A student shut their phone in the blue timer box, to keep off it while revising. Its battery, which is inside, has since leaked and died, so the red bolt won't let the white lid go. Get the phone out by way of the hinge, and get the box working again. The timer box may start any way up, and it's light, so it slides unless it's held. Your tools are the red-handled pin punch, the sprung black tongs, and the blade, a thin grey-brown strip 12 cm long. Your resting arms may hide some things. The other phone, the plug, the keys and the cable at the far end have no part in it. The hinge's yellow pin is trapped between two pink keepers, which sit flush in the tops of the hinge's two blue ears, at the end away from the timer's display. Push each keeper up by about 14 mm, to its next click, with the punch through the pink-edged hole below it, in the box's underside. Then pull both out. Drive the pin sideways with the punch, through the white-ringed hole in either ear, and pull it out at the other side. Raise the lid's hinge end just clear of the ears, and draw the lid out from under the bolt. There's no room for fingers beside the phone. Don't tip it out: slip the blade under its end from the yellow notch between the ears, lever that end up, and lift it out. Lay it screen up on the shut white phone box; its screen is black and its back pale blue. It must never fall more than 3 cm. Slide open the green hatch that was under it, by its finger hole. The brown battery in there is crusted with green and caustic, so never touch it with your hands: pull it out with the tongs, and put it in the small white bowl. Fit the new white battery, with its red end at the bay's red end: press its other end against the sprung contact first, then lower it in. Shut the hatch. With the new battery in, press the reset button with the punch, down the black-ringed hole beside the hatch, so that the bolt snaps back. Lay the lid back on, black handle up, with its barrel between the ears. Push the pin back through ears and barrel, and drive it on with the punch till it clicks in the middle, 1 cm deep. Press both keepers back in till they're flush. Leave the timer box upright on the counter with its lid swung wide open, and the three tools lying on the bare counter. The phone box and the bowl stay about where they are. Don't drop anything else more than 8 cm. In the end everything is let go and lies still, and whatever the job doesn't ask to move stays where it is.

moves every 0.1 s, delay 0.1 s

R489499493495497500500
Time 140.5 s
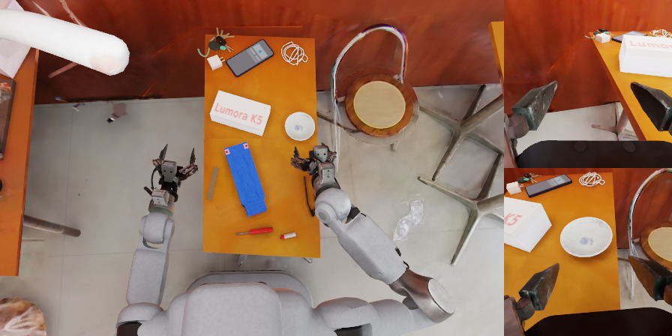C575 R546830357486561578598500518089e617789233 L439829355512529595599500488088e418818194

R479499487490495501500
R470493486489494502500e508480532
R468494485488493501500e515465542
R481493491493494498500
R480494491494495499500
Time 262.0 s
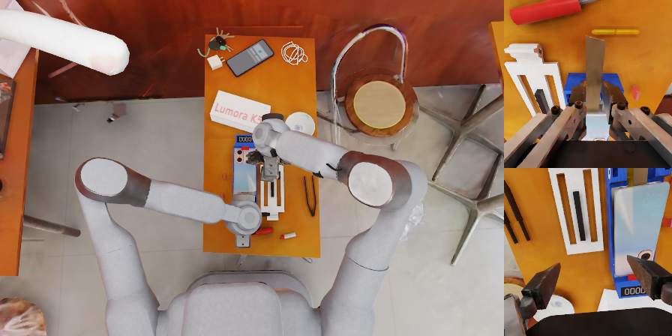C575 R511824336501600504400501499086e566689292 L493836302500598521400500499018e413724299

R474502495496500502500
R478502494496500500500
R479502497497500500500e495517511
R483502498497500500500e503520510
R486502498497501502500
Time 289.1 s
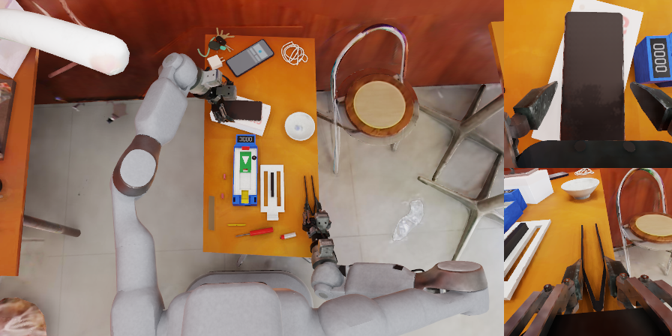C575 R549845315491547588599500510029e630758243 L485831386550586498496500400087e426742303

L497482488501500501486
L500488479501500501486
L504495469500501501472
L504500467499501502479
L504502467499501502468
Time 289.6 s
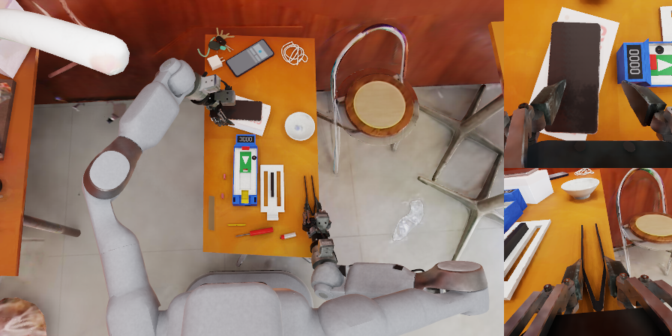C575 R549845315491547588599500510029e630758243 L485825376549587499498500400059e411733299

L504503468500500502477e474497490
L503505468500500502467e475500490
L507504468500501501477
L506506467500501501473
L505505467500500501483
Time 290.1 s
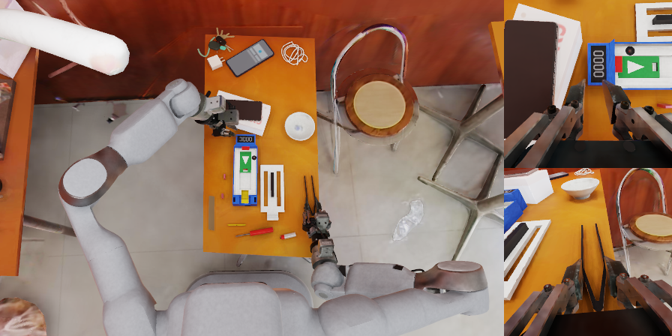C575 R549845315491547588599500510029e630758243 L486828362546589500499501400014e401731294

L505506464499500502486
L506506463500500502495
L505506466
L503504474499501501500
L503505480
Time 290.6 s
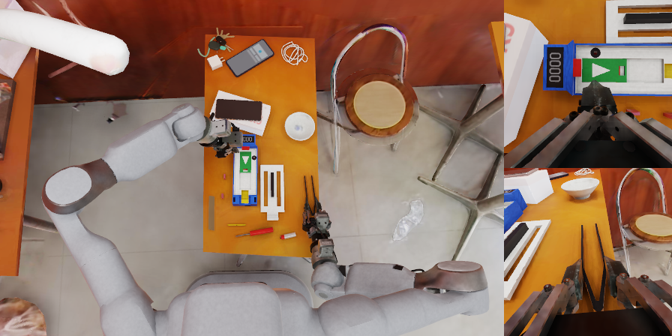C575 R549845315491547588599500510029e630758243 L489831346543590500499500400000e394730291

L503505485500500501500
L502506485
L502505487500500501500e501491500
L501505490e503488500
L500503493
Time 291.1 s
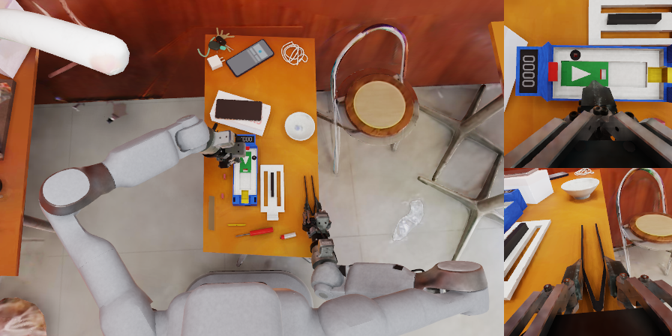C575 R549845315491547588599500510029e630758243 L490833340542591500500500400000e393729290

L500503493
L500503493
L500504493500499501500e503490501
L500504494e505487501
L499501497
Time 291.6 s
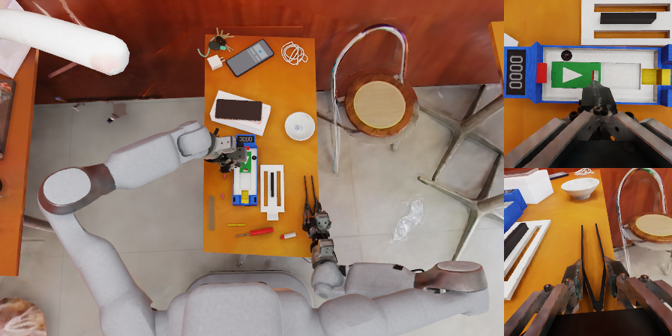C575 R549845315491547588599500510029e630758243 L491835337542591500501500400000e394726290

hold
hold
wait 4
L503506500
L507512499
L509515498
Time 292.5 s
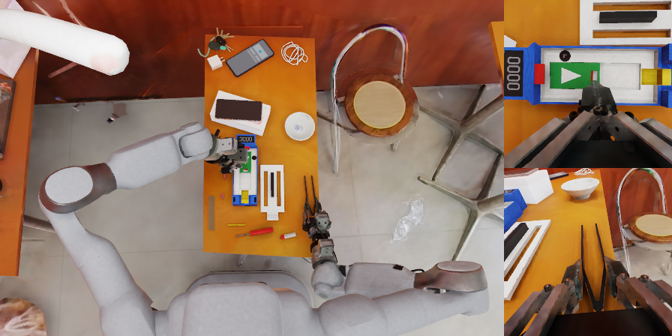C575 R549845315491547588599500510029e630758243 L492837337541591501500501400000e396725291

L508515498e513501508
L504511499e512496506
L499508501
L498505502
L500505501
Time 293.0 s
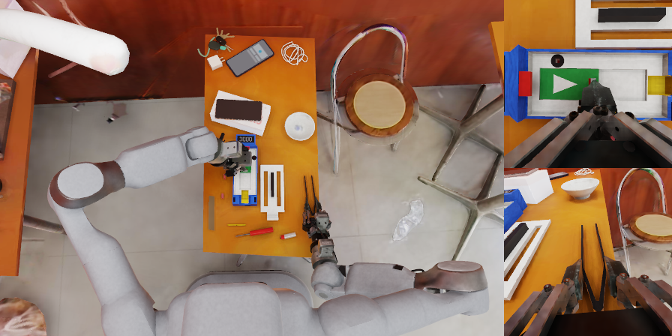C575 R549845315491547588599500510029e630758243 L494841336541591500500500400000e399725293

L500505500
L499503500e506495502
L499502494e504492501
L498500489
L500500484
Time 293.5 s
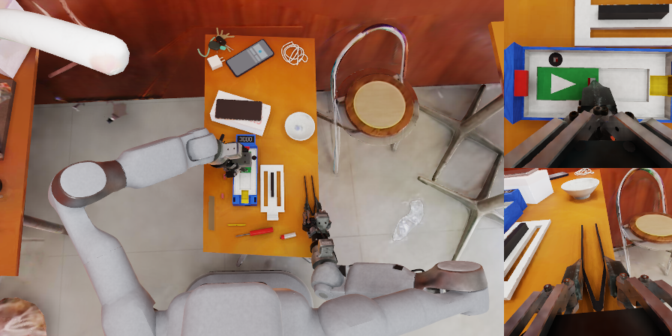C575 R549845315491547588599500510029e630758243 L494843335541591501501501400000e400724293

L499500483
L499501483
L499501483
L499500483e500492498
L499500483e501490499
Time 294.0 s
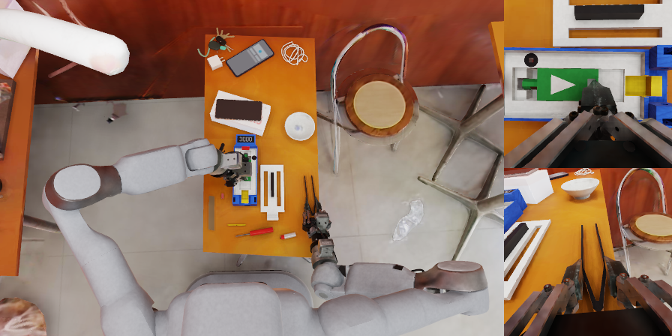C575 R549845315491547588599500510029e630758243 L495843328542591501501500400000e398723292

L499500484
L500501482
L499501488
L499501493
L498501498e506491501
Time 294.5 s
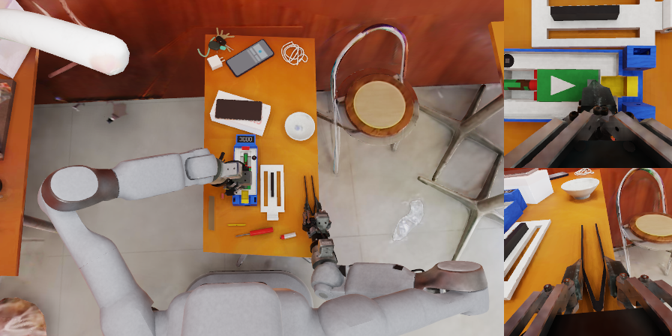C575 R549845315491547588599500510029e630758243 L495842321542591501500500400000e397720291

L498501498e507489502
L498500500
L499499501
L500494501
L500490501
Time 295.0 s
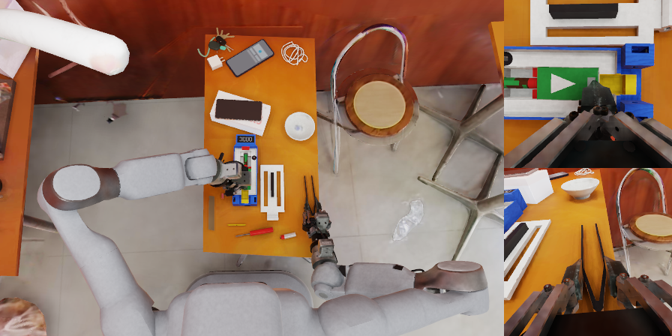C575 R549845315491547588599500510029e630758243 L494842321541591500501500400000e399717291

L500487500
L501486500e503485497
L501491500e504488499
L499498501
hold
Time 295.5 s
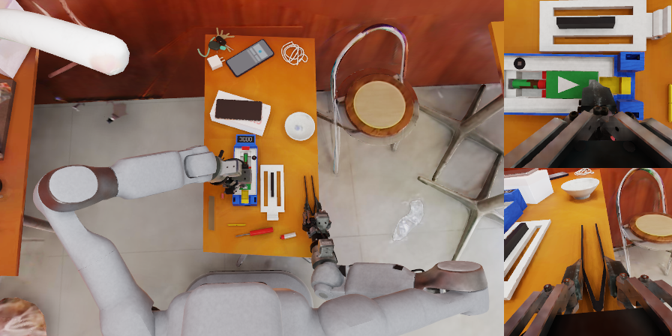C575 R549845315491547588599500510029e630758243 L494837321541591501501500400000e399712290

hold
hold
R498489500498501500500 L489495504499501500514
R495478501497501500500 L478490508500501499507
R484471506495500501500 L469489517501499498517
R475470512493501501500 L467492516500499497513
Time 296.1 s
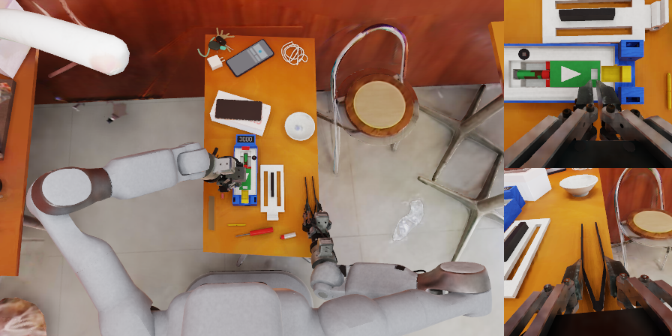C575 R548843314494554584600498509029e629757244 L488834323543590499499499400008e395711287

R471469514495501501500 L469495516500499497510
R464472515495500502500 L471495515500499498511
R462477515493500502500 L471495515501499498508
R458474518493499502500 L469495516501499497505e478508484
R470478515497499502500 L479498510e484509489
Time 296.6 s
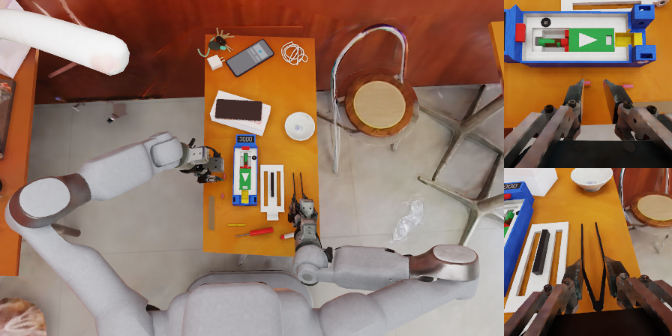C575 R535836317497570572600498506029e624762256 L472832329547588499499500400025e386711280

R469478516498500502500e482516525 L481498510
R467485512492501501500e474518534 L478495511500500498500
R458481518493500503500 L470495516501498497500
R473482517498500502500 L479498512
R473483516497501501500 L491500505
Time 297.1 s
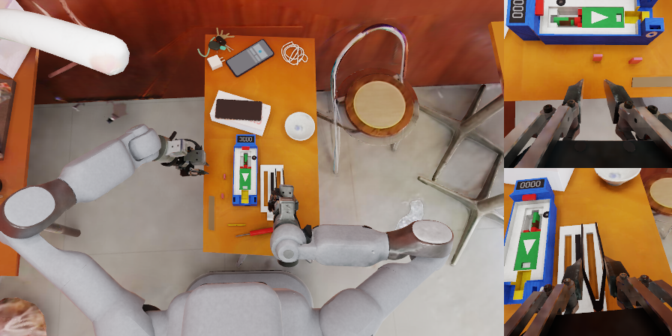C575 R522831321497577563600499505029e613767271 L462830334550586500500500400025e380713275

R469487513492501500500 L499499501
R463477524495500500500
R476483518497500500500
R477486515497500501500e477474524
R476490510494501501500e475474523
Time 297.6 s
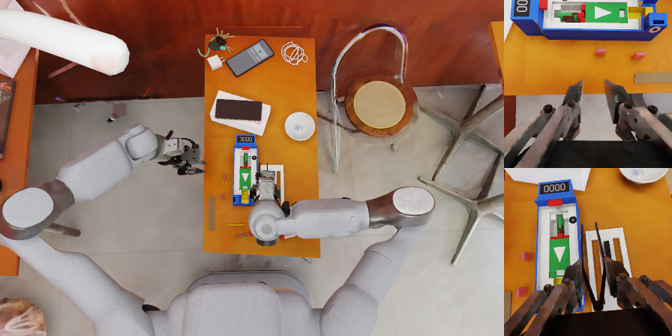C575 R508828324499586551600499503029e598754290 L461830334550586500500500400025e379713274

R475487515497501500500
R479490512497500500500
R482491509497500501500e483479512
R487491509e488473510
R491493509501500500500
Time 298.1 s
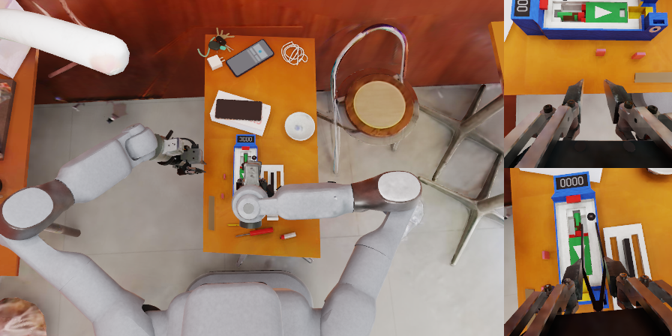C575 R499825328500591543600500501029e588744298 L461830334550586500501500400025e379713274

R491498505
R490498504499500501500e490480506
R491498503e490475506
R493495508501500500500
R492498505
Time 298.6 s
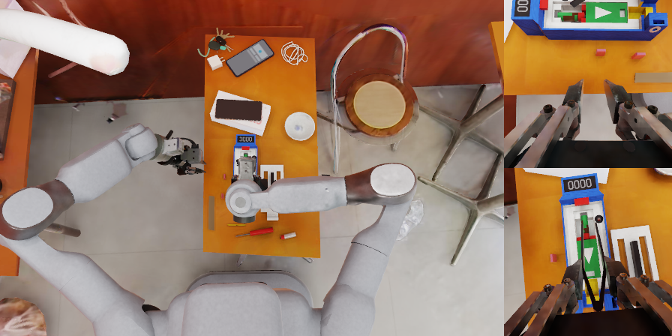C575 R496826328500592540600499501029e583737301 L461830334550586501501500400025e379713274

R493498503
R496497502e498491501
R497497501e499491500
R498496503
R497497502
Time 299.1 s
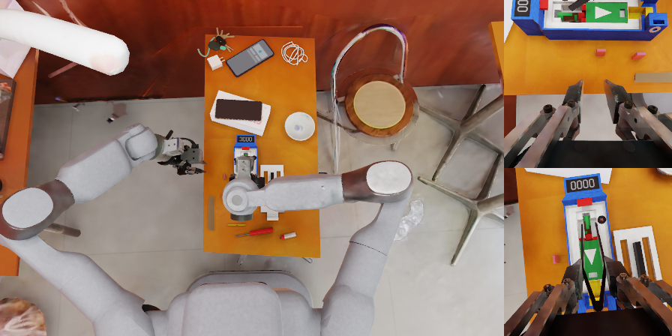C575 R494826329501592540600499501029e581735302 L461830334550586501501500400025e379713274

R497497501
R497496501
R498497501
R498497501
R498497500
R498497500
R498497501
R498497501
R498497501
R498497500
R498497500
R498498500
R498498500
R498498500
R498498500
R498498500
R499498500
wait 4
R500506503498500500500
R500512505496500500500
R501513506496501500500
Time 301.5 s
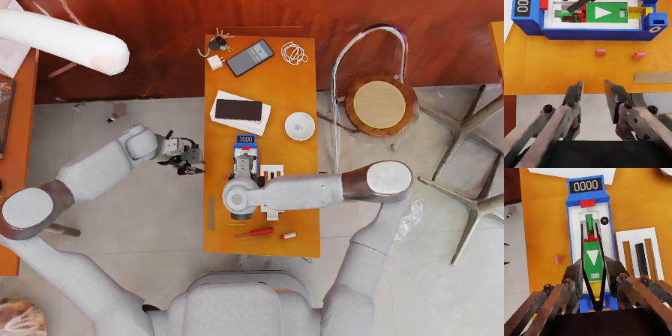C575 R493827330499592538600500502029e581735302 L461830334550586501501500400025e379713274

R501511504
R501510502e497497501
R501509500e496495501
R502508501
R502508502
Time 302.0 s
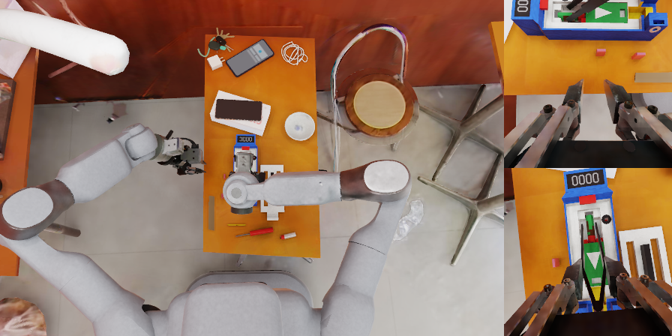C575 R493831331499593537600500501029e580735302 L461830334550586501501500400025e379713274

R502509502
R501508500
R501507499
R501504499500500500471
R501503500500500500471
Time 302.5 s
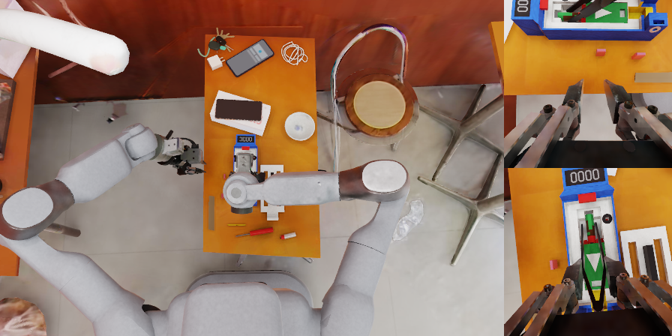C575 R493833332499593537600500501026e580736302 L461830334550586501501500400025e379713274

R501502500500500500474
R501502500500500499474
R501502499500500499474
R501502499
R501502499
R502502500
R502502500
R501502499
R501502499
R501502500
R501502500
R502502499
R502502499
R501502500
R501502500
R502502499
R502502499
R501502500
R501502500
R502502499
R502502500
R501502500
R501502499
R502502500
R501502500
R501502499
R502502500
R501502500
R501497499
R502492499
R501488500
